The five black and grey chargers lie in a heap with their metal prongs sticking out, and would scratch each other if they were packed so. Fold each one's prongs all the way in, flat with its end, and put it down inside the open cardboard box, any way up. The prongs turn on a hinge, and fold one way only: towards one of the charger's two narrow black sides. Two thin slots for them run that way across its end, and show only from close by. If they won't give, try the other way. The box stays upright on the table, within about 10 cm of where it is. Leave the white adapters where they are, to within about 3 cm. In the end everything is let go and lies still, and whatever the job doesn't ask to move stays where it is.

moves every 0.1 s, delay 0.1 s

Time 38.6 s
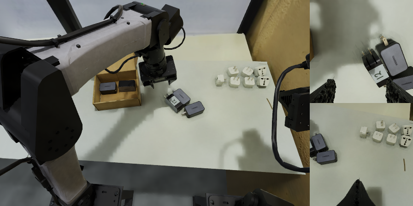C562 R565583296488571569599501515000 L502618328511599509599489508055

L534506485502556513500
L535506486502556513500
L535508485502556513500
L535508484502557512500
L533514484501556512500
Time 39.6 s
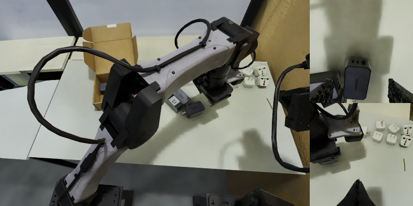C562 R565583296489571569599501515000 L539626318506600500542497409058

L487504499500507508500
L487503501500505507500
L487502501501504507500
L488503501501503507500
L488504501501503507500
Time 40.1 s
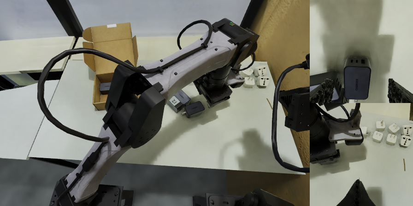C562 R565583296489571569599501515000 L539626318505600499539497408058

L488504501501503507500
L488504501501503507500
L487504501501503507500
L488504501501503507500
L489504502501503506500
L489504502501502506500
L490504502501502506500
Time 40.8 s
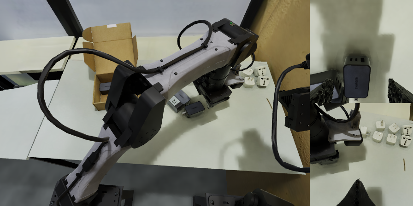C562 R565583296489571569599501515000 L538626317504600499538497408058

L490504502501502506500
L490504503501502506500
L490504503501502505500
L490505503501502505500
L490505503501501505500
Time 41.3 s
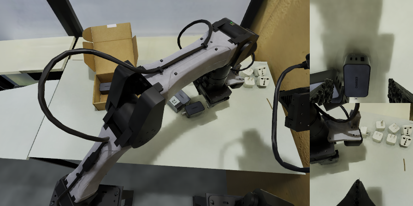C562 R565583296489571569599501515000 L538626317504600498538497407058

L491505502501501505500
L491505502501501505500
L491505502501501505500
L491505503501501505500
L491505502501501505500
L491505502501501505500
L491510504502502505500
L491515507503503506500
L490524507504503507500
L490529507504504507500
L492534507504503506500
L495532508504502503500
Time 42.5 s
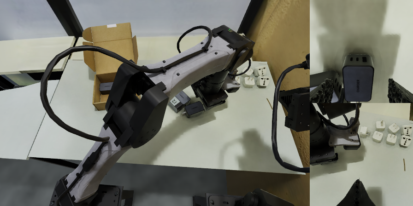C562 R565583296489571569599501515000 L535633317498600498536498407058

L497531508504501502500
L497530507504501502500
L496524506504501502500
L494521505503501503500
L493514505503501503500
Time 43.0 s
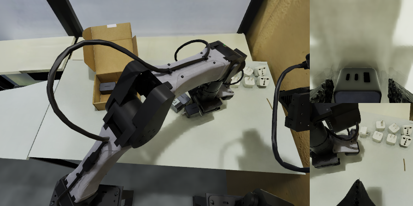C562 R565583296489571569599501515000 L535642316497600498535499407058

L494509505503501503500
L497504504502501502470
L499499503501500500470
L499499503501500500483
L499499503501500500489
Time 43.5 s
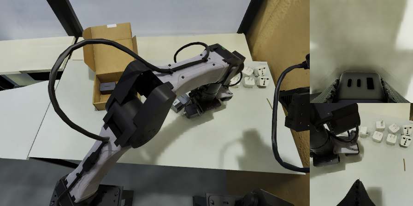C562 R565583296489571569599501515000 L535643316497600498535499406040

L494480500502501502489
L488462498502501503489
L490443497501496501490
L493427499502490498490
L490430506502473492490
L483441509500456488490
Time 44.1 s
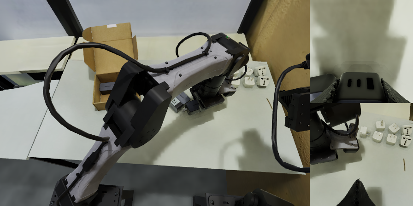C562 R565583296489571569599501515000 L535631317499600499541500409040

R494502501498495500500 L471457507496447487490
R488505502497490501500 L467468508495444487490
R473512504495478504500 L470479506494447489490
R458518506494467507500 L476483503494450490490
R444524508495456512500 L479485501493453491490
